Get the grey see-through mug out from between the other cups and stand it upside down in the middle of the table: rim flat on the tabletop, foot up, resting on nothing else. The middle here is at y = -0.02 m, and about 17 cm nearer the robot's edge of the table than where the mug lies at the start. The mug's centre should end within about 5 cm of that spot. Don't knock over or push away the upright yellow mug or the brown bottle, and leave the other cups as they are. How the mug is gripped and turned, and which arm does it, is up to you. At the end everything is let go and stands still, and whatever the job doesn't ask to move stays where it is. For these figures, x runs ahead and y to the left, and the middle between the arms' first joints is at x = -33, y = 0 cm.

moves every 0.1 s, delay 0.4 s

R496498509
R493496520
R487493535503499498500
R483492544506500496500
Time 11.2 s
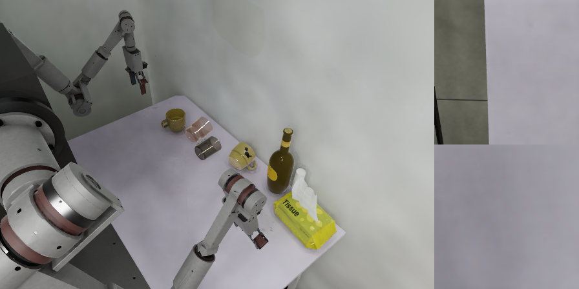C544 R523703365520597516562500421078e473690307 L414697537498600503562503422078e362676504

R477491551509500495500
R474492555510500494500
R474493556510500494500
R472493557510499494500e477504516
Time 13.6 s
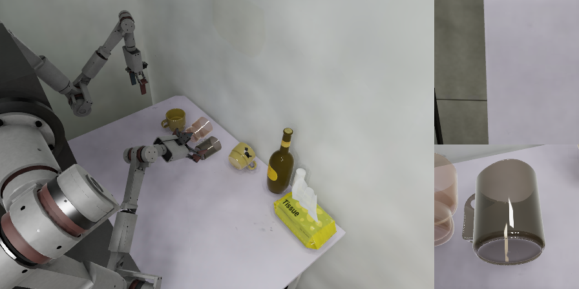C544 R485700460555549568563528428078e440695324 L414697537498600503563504422078e362676504

R510525517499499499500
R508528518
R507529517
R505523513
R503518511
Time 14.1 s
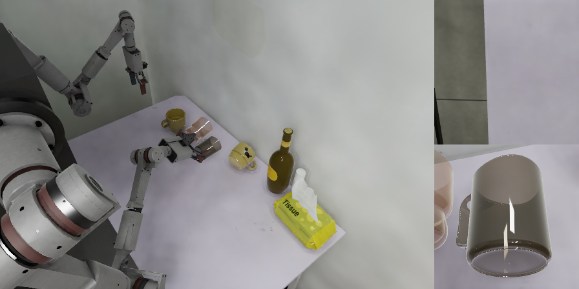C544 R488708465554549568565527429078e443695326 L414697537498600503563504422078e362676504

R502512508
R501507505
R501503502
Re505500499
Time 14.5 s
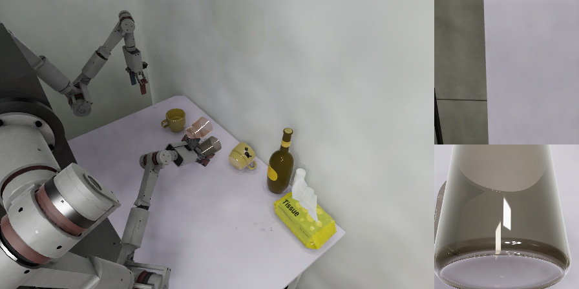C544 R491718471554549568565527429078e444694329 L414697537498600503563504422078e362676504

hold
hold
hold
hold
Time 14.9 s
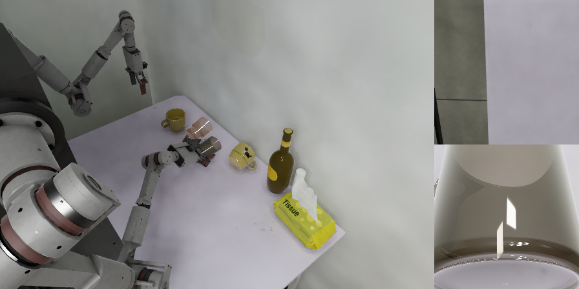C544 R491719473554548569565527429078e445694330 L414697537498600503563504422078e362676504

R500500500500499500468
R500500500500499500468
R500500500500500500477
R500500500500500500481
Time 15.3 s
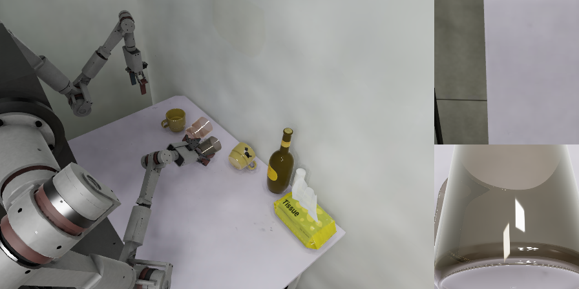C544 R491719473554548569565527429078e445694330 L414697537498600503563504422078e362676504

R500500500500500500481
R500500500500500500481
R499493500
R498487498
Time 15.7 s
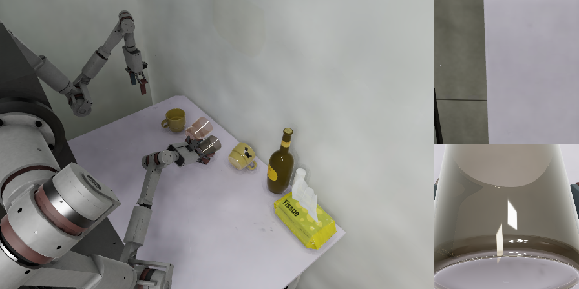C544 R491719473554548569565527430066e446694330 L414697537498600503563504422078e362676504

R496484496496500505490
R495483494492501510490
R494482491489502515490
R491483489487502518490
R489483487486502519490
R487485486486502519490e519482541
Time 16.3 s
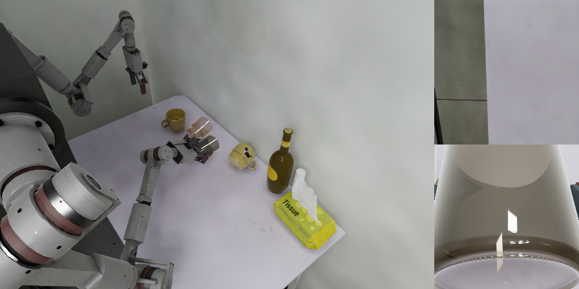C544 R489716470550558564563526427066e446692335 L414697537498600503563504422078e362676504

R487488486486503519490e524480537
R488490484486502518490
R487495481486502518490
R485497481486502519490
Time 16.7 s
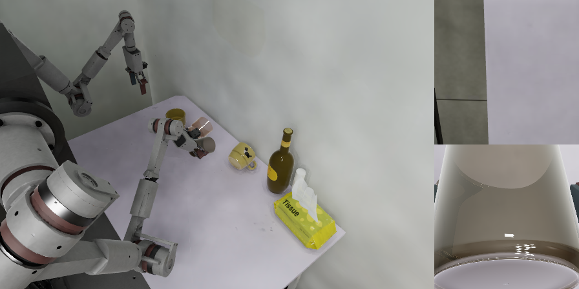C544 R482709464531582548553527420066e449687349 L414697537498600503563504422078e362676504

R485500481485502519490e523481521
R485502481485502519490e526482517
R488504480485502518490
R486506480485503519490
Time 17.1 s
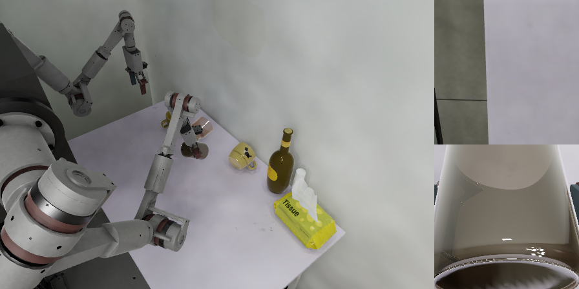C544 R478708456510595529544522413066e455680361 L414697537498600503563504422078e362676504

R486509481485503519490
R487510483485502519490e520486509
R489509486486502517490e522486507
R495509488488502514490
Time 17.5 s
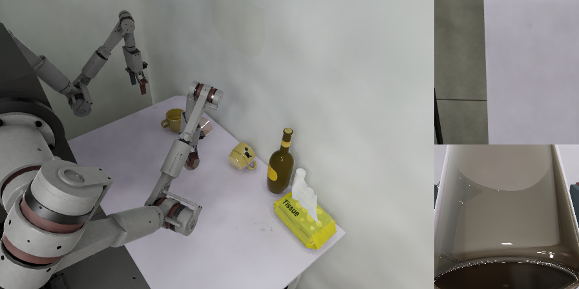C544 R470710445478598503536511407066e464672370 L414697537498600503563504422078e362676504

R494509491493501508490
R495509493497500503490
R497506497
hold
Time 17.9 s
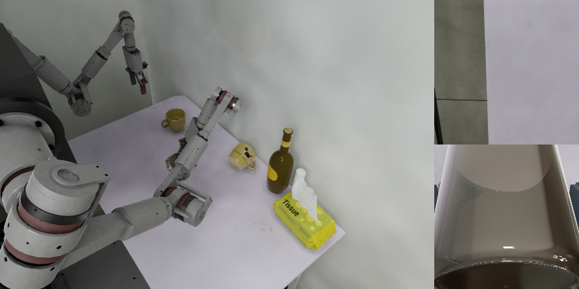C544 R465714439454588485531500405066e469668373 L414697537498600503563504422078e362676504

hold
hold
hold
R500501500
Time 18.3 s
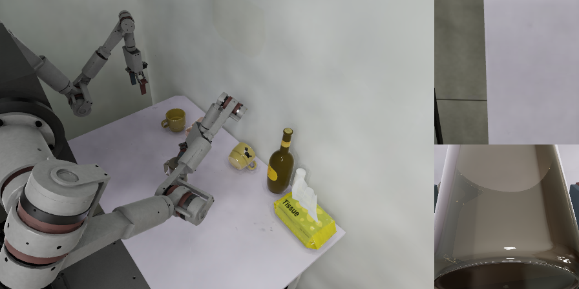C544 R464716437452586483531498405066e470667374 L414697537498600503563504422078e362676504

R500502500
R500502500
R500502499
R500502499e507501496
R500503500e509501495
R502504499
R501502500
R500502500
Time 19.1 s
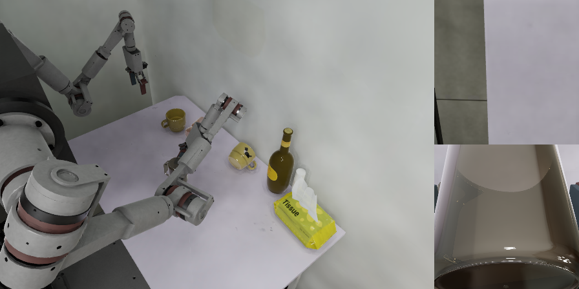C544 R463717437451585483531499405066e470667373 L414697537498600503563504422078e362676504

R500500500
R500500500
hold
hold
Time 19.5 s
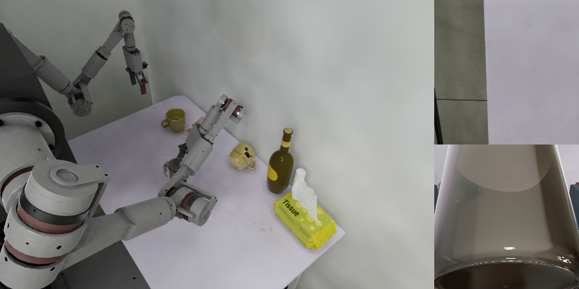C544 R463718437451585483531499405066e471667372 L414697537498600503563504422078e362676504

R500500500500500500514
R500500500500500500513
R500500500500500500511
hold
R503492501
R505484502e512493502
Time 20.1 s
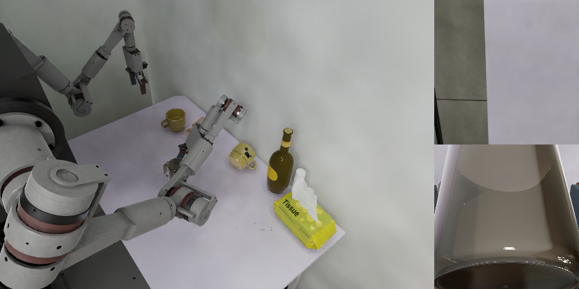C544 R463718437451585483531499405074e472667373 L414697537498600503563504422078e362676504

R510471504e517487505
R515463504
R514464505
R511470505
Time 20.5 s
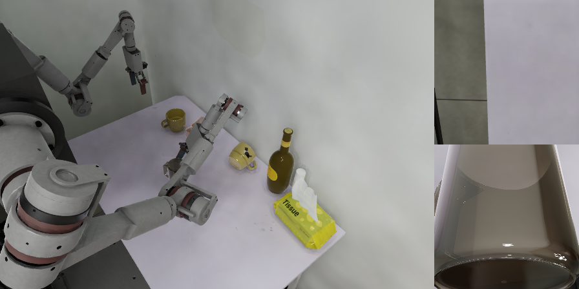C544 R464716438451585483531499405077e473666373 L414697537498600503563504422078e362676504

R507480503
R505488502
R502495501
hold
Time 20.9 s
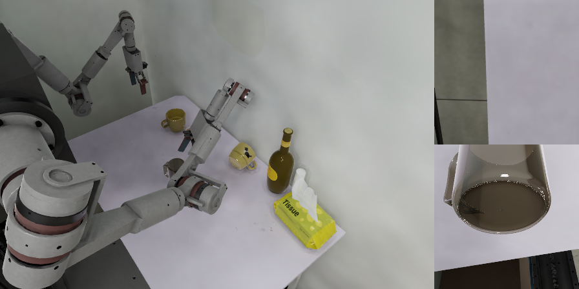C544 R470701439452586483531498405077e479660376 L414697537498600503563504422078e362676504

hold
hold
hold
hold
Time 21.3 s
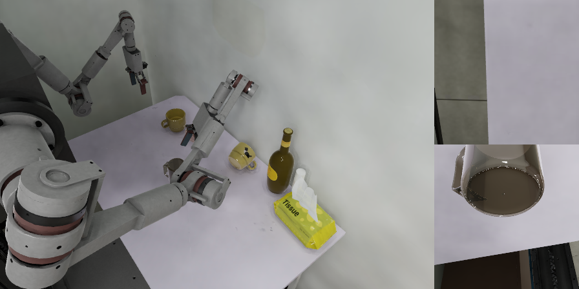C544 R471698440452586483531499405077e480658378 L414697537498600503563504422078e362676504

hold
hold
hold
hold
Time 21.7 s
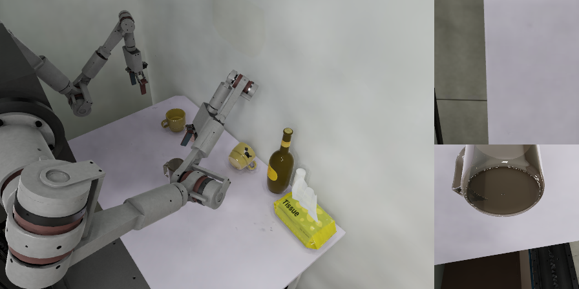C544 R471698440452586483531499405077e480658378 L414697537498600503563504422078e362676504

hold
hold
hold
hold
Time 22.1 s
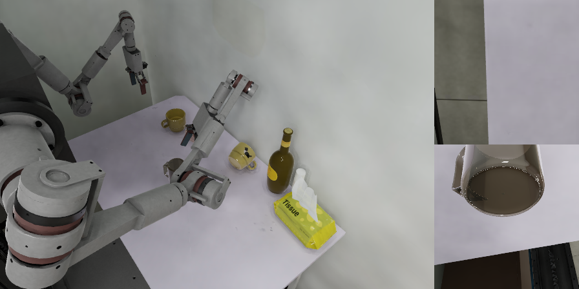C544 R471698440452586483531499405077e480658378 L414697537498600503563504422078e362676504

done
